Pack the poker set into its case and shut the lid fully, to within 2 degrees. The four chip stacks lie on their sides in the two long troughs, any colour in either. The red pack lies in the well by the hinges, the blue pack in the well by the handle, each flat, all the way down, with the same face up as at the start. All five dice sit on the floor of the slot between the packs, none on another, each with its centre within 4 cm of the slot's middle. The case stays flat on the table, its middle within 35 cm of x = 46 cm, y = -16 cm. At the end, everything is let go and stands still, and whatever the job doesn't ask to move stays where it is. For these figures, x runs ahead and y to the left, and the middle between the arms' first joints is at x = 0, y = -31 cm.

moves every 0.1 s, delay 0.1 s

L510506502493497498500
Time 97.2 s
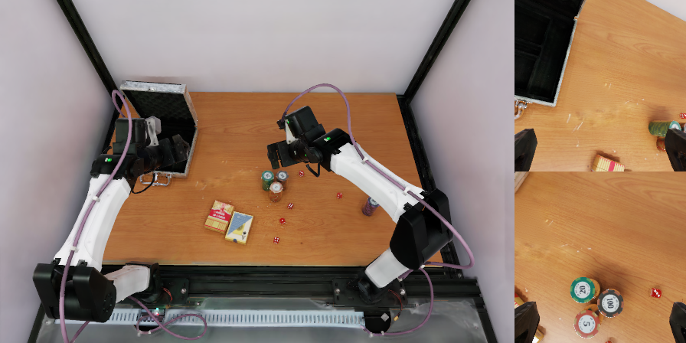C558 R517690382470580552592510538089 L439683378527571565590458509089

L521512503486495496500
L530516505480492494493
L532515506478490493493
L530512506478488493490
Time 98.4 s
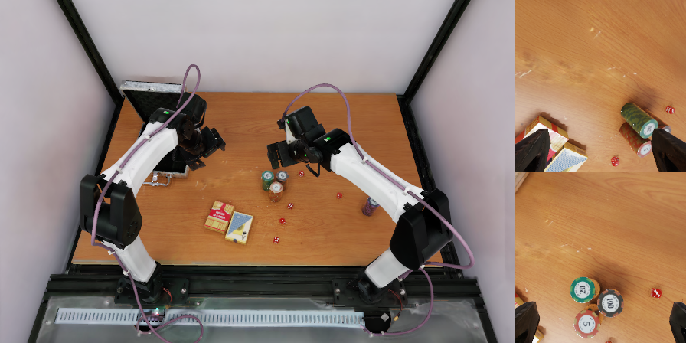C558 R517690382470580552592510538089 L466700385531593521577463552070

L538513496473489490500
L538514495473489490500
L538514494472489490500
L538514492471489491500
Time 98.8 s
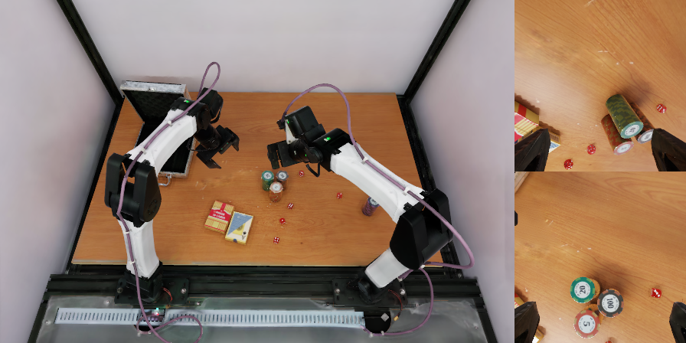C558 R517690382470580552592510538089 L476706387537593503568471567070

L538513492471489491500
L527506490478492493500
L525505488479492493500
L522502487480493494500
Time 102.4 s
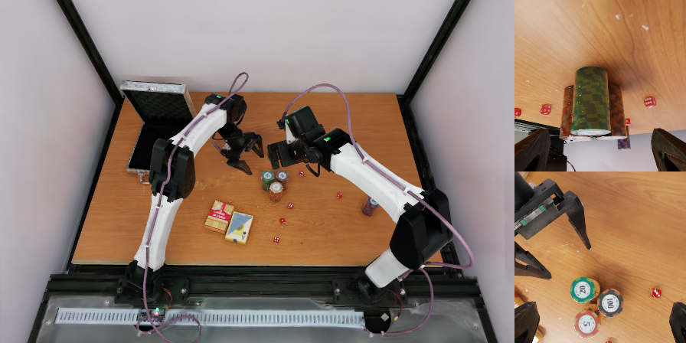C558 R517690382470580552592510538089 L497718388554579470550499587070

L503498493496500499500
L503498494496500499500
L502498494496500499500
L509505488496500499500
L515512482496500499500
L515512483497500499500
L517509485
L517501493502499496500
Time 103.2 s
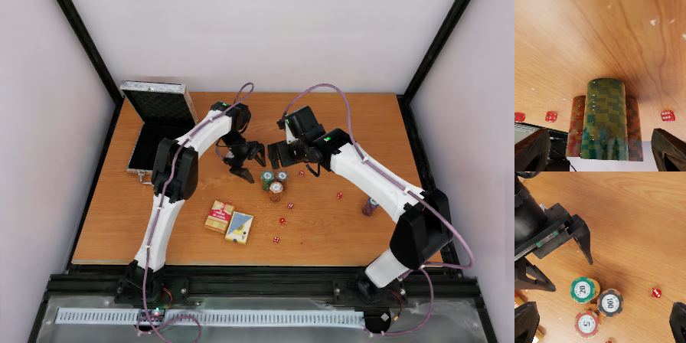C558 R517690382470580552592510538089 L499724383551578465551505586070

L515499495503498496500
L515496496503498496500
L514492497503498496500
L513489498503499495500
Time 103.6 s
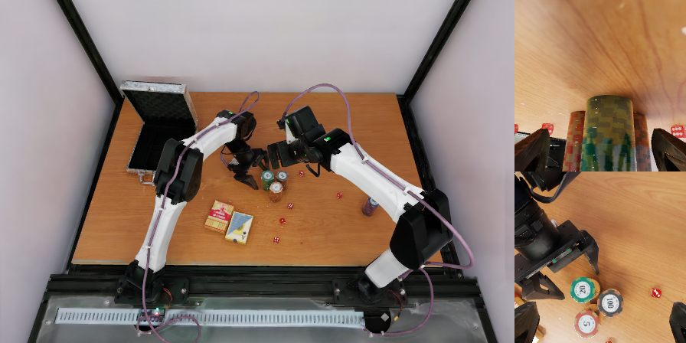C558 R517690382470580552592510538089 L502730381551578465550506586070

L511488498503499496500
L510489498502499496500
L510489497502499496500
L510490496502499496500
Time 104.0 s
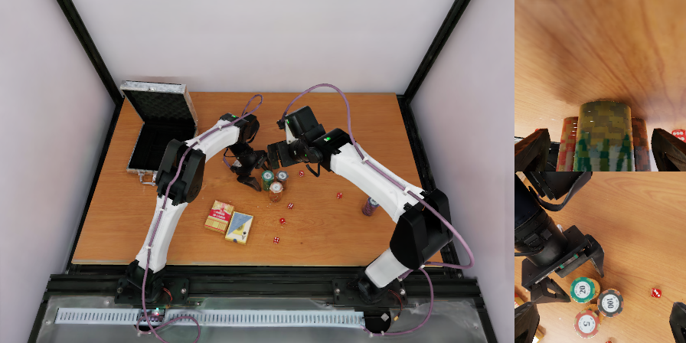C558 R517690382470580552592510538089 L504732380552579466550505586070

L508489496501499497500
L507485498502499496500
L506482500502499496500
L505482500502499496500
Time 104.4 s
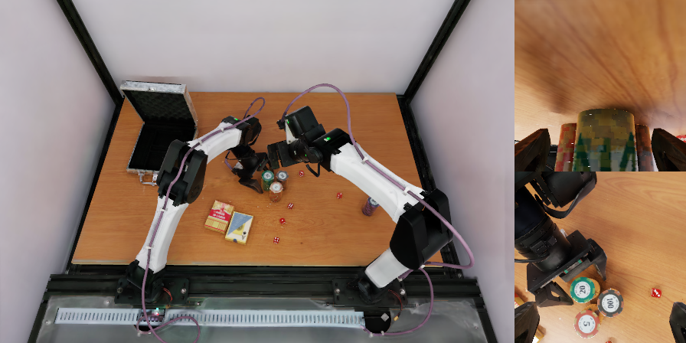C558 R517690382470580552592510538089 L505734380552579466550505586070

L504482499501499497500
L504482498501499497500
L504482498501500497500
L504482498501500496500
L504482498501500496500
L504482498501500496500
L504482498501500497500
L503483498502500497500
L503484498501500497500
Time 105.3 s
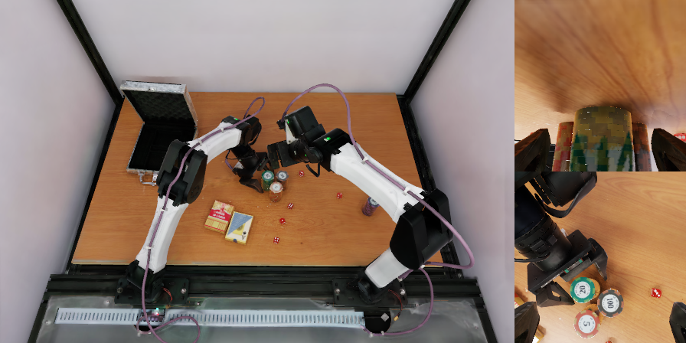C558 R517690382470580552592510538089 L506733380552578466550504587070

L503486498
L503488498
L502489498
L502489498
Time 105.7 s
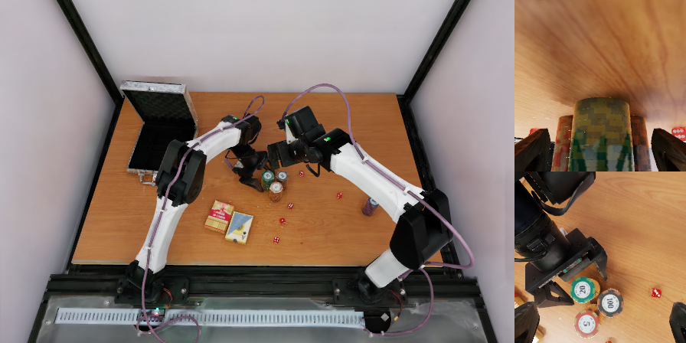C558 R517690382470580552592510538089 L506732380553578467550503587070

L502489498
L502489498
L502489498
L502490498
L501491498
L501495498
L500499498
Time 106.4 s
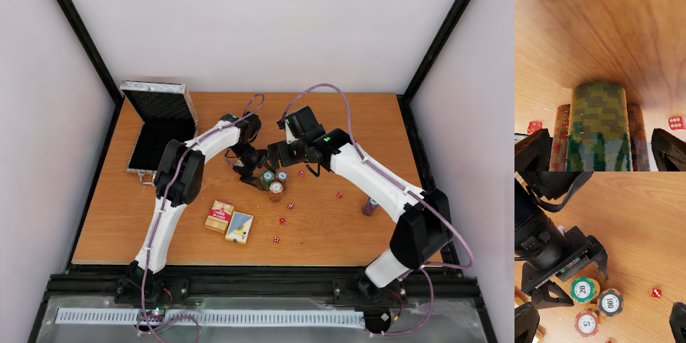C558 R517690382470580552592510538089 L507729380555577468550501587070

L500501498
L499501498
L499501498499500501460
L499501498499500501460
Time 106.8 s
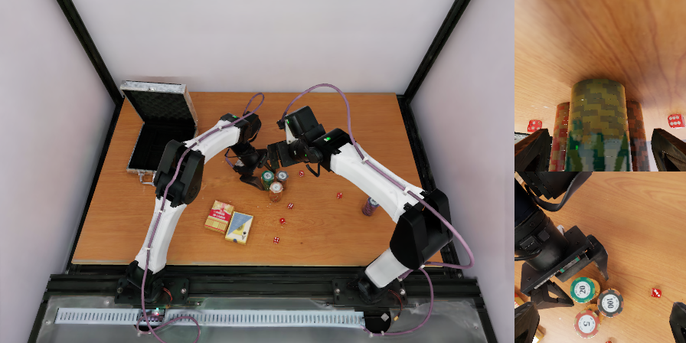C558 R517690382470580552592510538089 L507729380555577468550501587063

L499501498499500501472
L500501498500500501489
L500501498499500501489
L499501498499500501489
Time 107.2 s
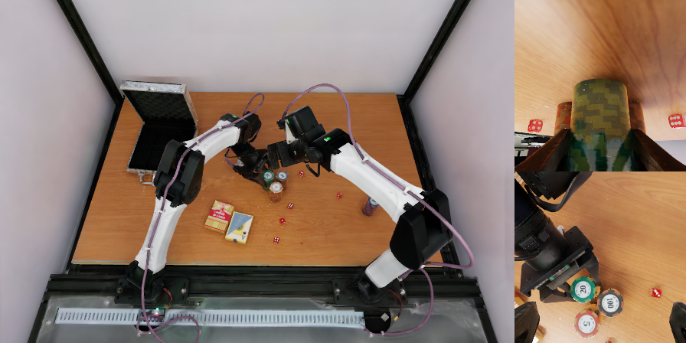C558 R517690382470580552592510538089 L507729380555577468550501587040

L496484498
L492467498
L473455496
L455446497
L444452497503500499490
L438465497
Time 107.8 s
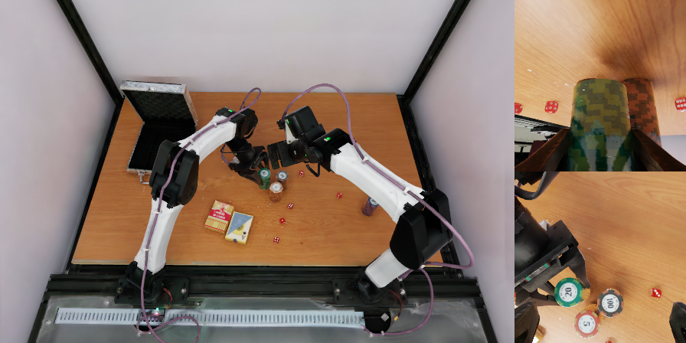C558 R517690382470580552592510538089 L501720378554577466550503587040

L441481495
L459494493
L463498492505507504490
L461496492512511506490
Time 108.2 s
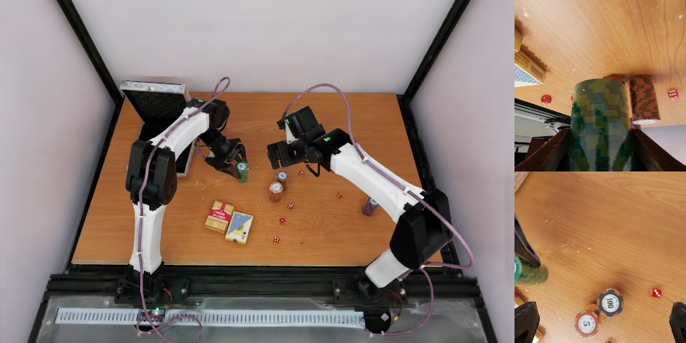C558 R517690382470580552592510538089 L485713378555577468547502588040

L457494494518514508490
L454491500523515510490
L455493506525515511490
L456498508526516512490
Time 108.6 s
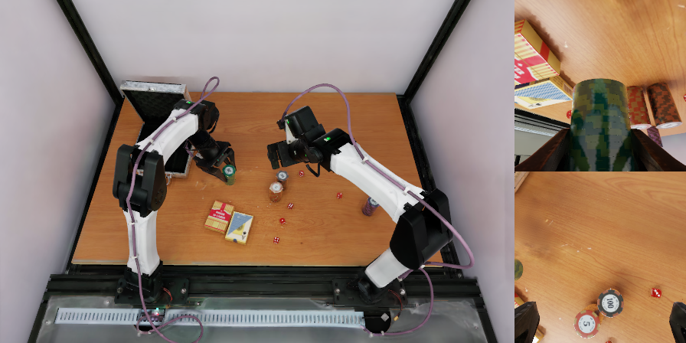C558 R517690382470580552592510538089 L475711374546585474557494582040

L457501512526516513490
L456502515526516513490
L456501520527516514490
L456500522528517514490
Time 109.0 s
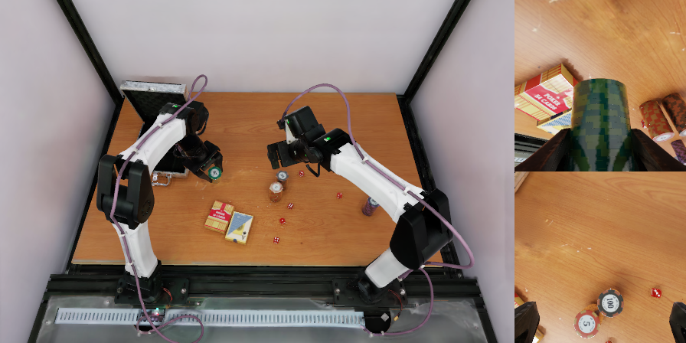C558 R517690382470580552592510538089 L464710373535593486568485571040

L457499526528517514490
L457498528529517514490
L458498531529517514490
L458498533529516515490
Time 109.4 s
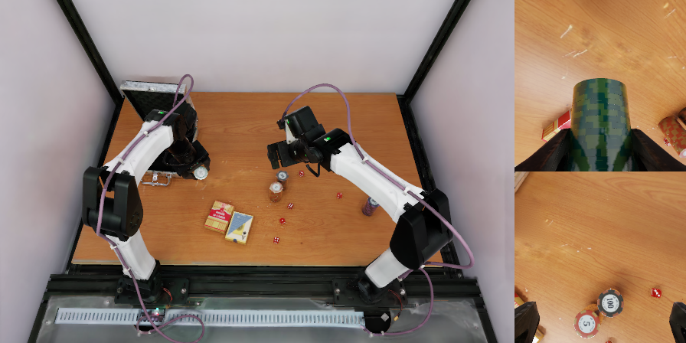C558 R517690382470580552592510538089 L453709376524597502580479557040

L460496536530516515490
L461495539531516516490
L461493542531516516490
L461492544532516516490
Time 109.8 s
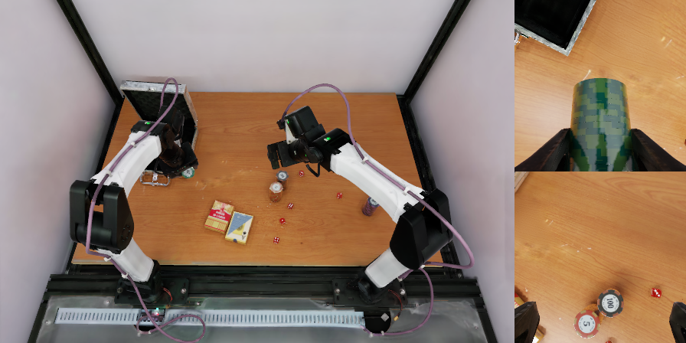C558 R517690382470580552592510538089 L444710379516597520589477540040

L462490547533516516490
L463488549533516516490
L464485551534516516490
L465482553535516516490
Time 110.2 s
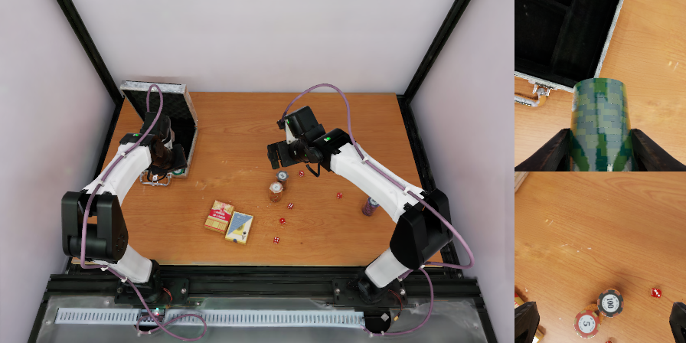C558 R517690382470580552592510538089 L435711385512592537595479522040

L465481553536516517490
L466479554536515517490
L467476557536516516490
L468472559537516515490
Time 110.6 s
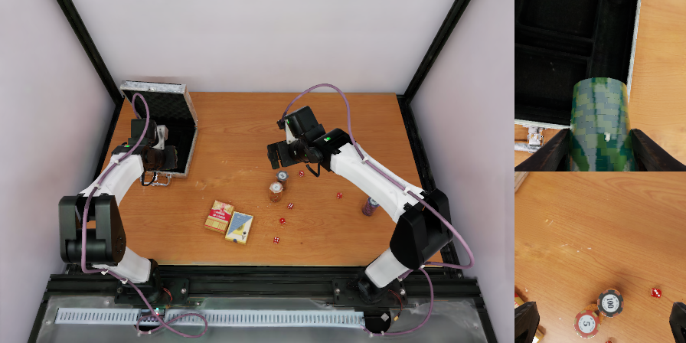C558 R517690382470580552592510538089 L426713392509584554599487505040

L465472561531512512490
L464477562524509509490
L463482562517506507490
L470478555516504506490
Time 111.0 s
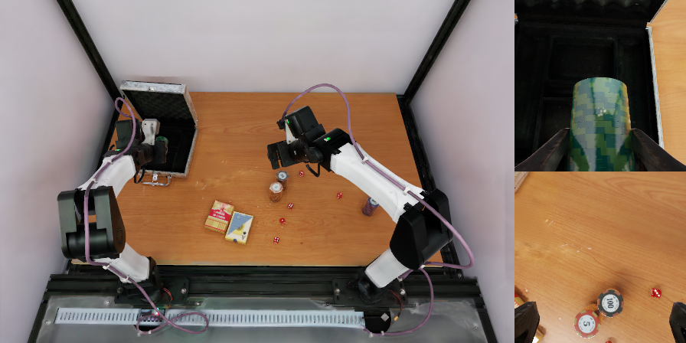C558 R517690382470580552592510538089 L417712402509575566600493493040

L469475554516503505490
L468476552515503505490
L465481554514502504490
L466485549512501505490
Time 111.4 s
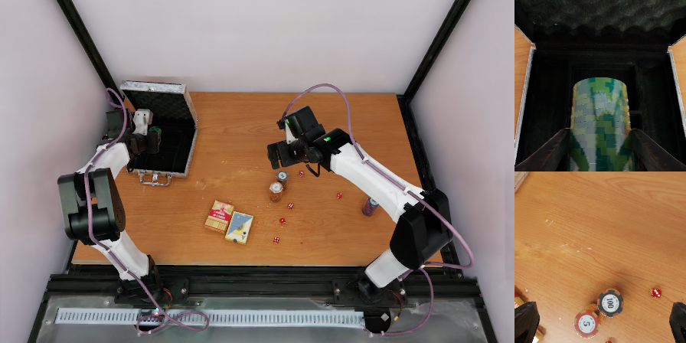C558 R517690382470580552592510538089 L409711413510572569599494491040

L472492540511501504490
L478494534511502504490
L481494531511502504490
L481493530511501504490
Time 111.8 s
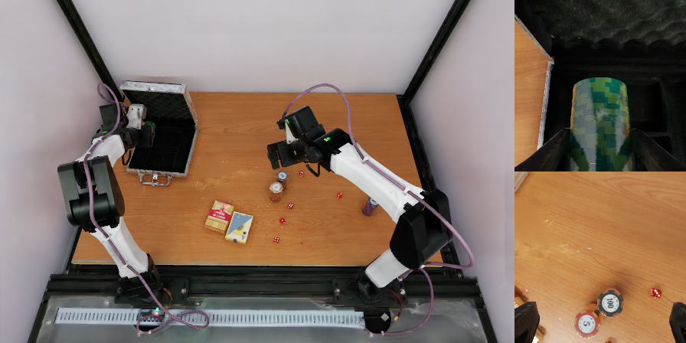C558 R517690382470580552592510538089 L404714418511572568599494491040

L481489531512501505490
L481485531514501505490
L482484531514501505490
L481485531514500505490
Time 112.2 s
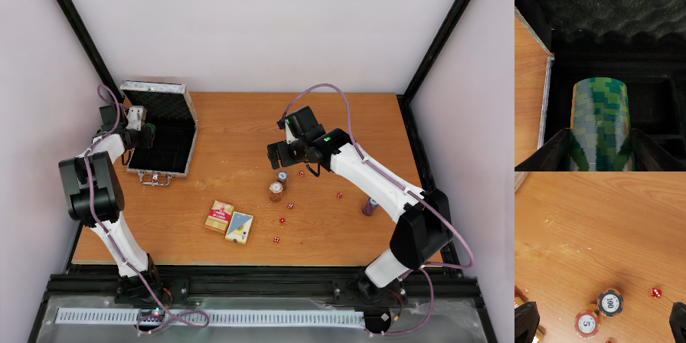C558 R517690382470580552592510538089 L402717420511573567599493490040

L481487531513500505490
L483485529513500505490
L484483527513500505490
L485481525513501505490
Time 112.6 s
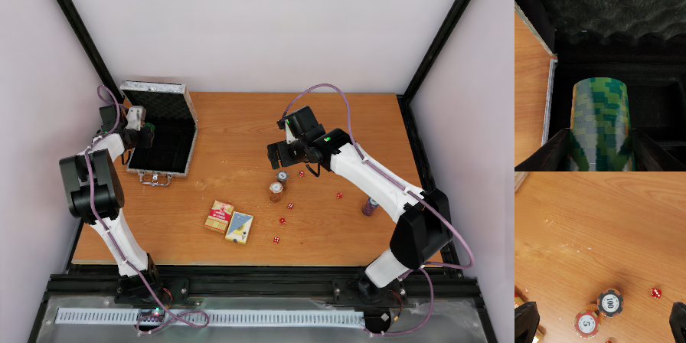C558 R517690382470580552592510538089 L401719421511573568599493491040

L485480525513501505490
L485480525513500505490
L485481525513500505490
L485481525513500505490
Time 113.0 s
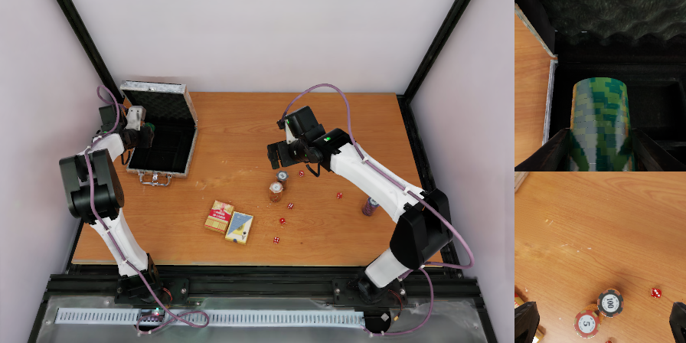C558 R517690382470580552592510538089 L401719422511573568599494490040

L485481525513500505490
L485481524512500505490
L485481524512500505490
L487482522512500505490
L489484519511500504490
L490485518510500504490
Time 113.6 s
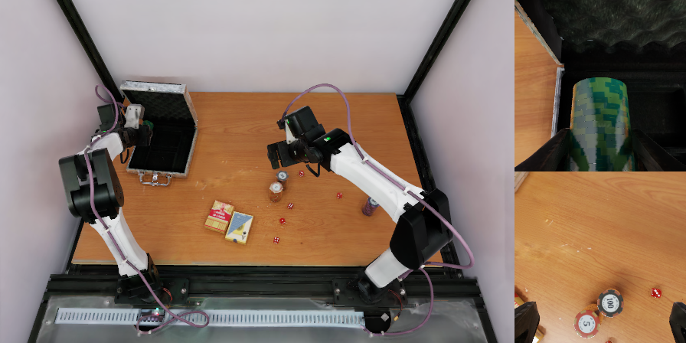C558 R517690382470580552592510538089 L400718423511571569599495490040

L491486518510500504490
L491486518510500504490
L491486518510500504490
L491486517510500504490
L491486517509500504490
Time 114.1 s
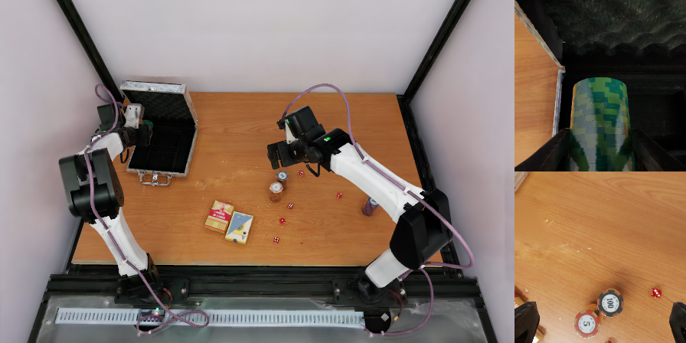C558 R517690382470580552592510538089 L400718423510571570599495490040

L491487517509500504490
L491487517509500504490
L491487517509500504490
L491487517509500504490
L491487517509500504490
L491487516509500503490
L492487513508500503490
L494489509506500502490
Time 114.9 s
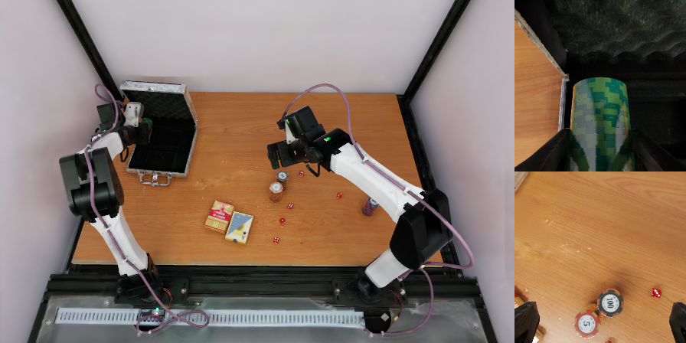C558 R517690382470580552592510538089 L399717426510569572599497490040

L497491507505500501490
L498492506504500501490
L498493506504500501490
L498493505504500501490
L498493505504500501490
L498498505503500501490
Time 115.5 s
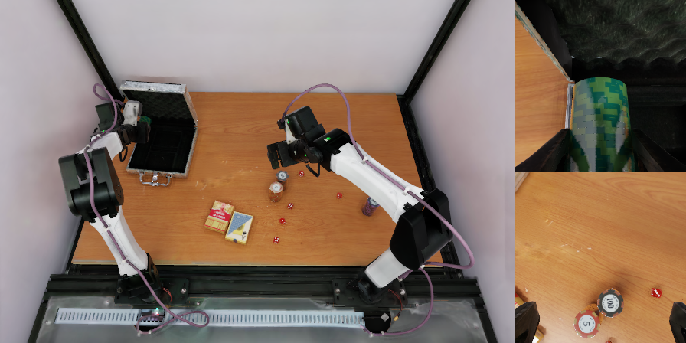C558 R517690382470580552592510538089 L398716426509567573599498490040

L498502504503500501490
L498506504
L498510503
L498512502
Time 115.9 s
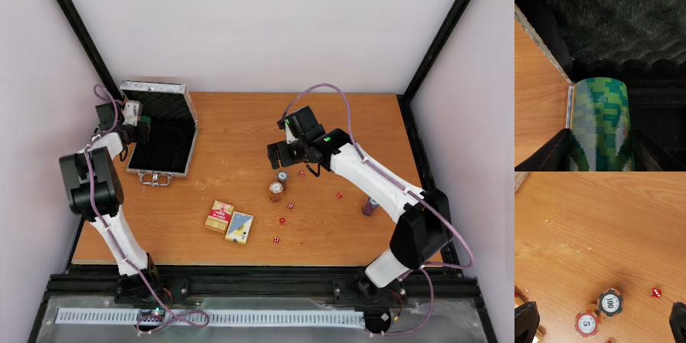C558 R517690382470580552592510538089 L398717427509567574599499490040

L499515500
L500518499
L500519498
L500519498
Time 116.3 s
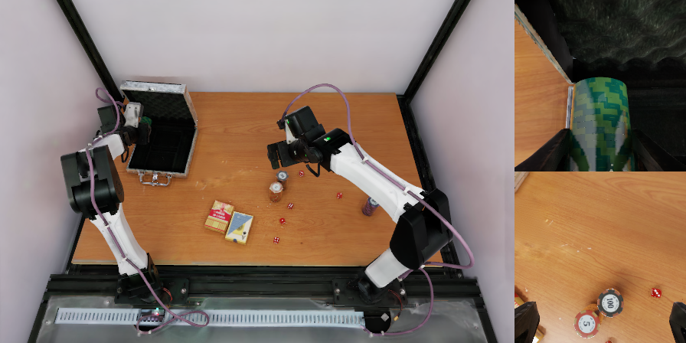C558 R517690382470580552592510538089 L397720428508566575599499490040

L500518498
L500516498
L499515498
L500513498
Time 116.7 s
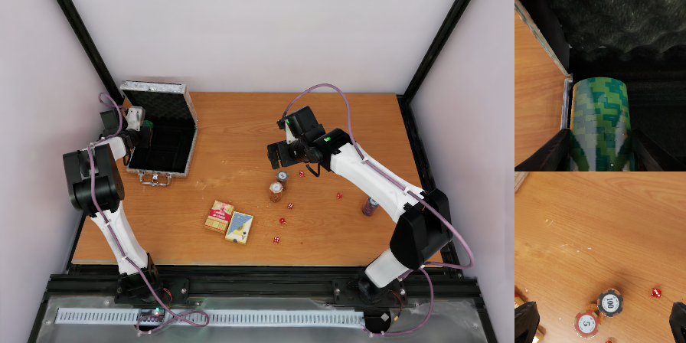C558 R517690382470580552592510538089 L397724428509566575599499490040

L500513497
L500513497
L500513497
L500511497
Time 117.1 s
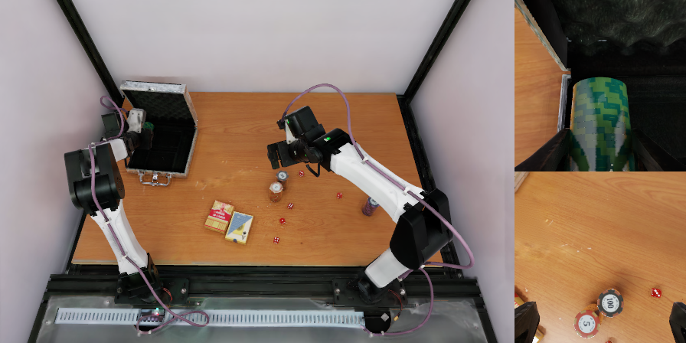C558 R517690382470580552592510538089 L397726428508566575599499490040

L500509497
L500506497
L500505497
L500505496
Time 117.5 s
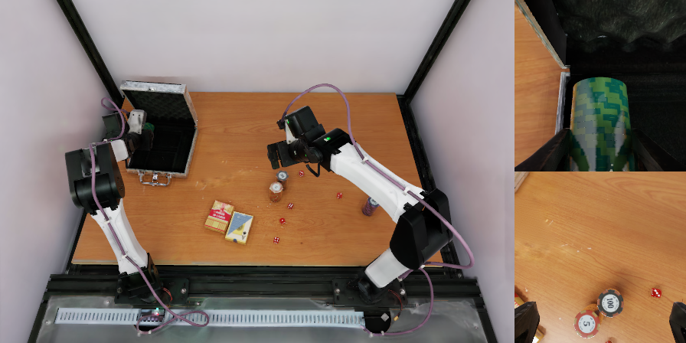C558 R517690382470580552592510538089 L397727428508566575599499490040

L500506496
L500506496
L500506496
L500506496
L500506496
L500505496
L500502498
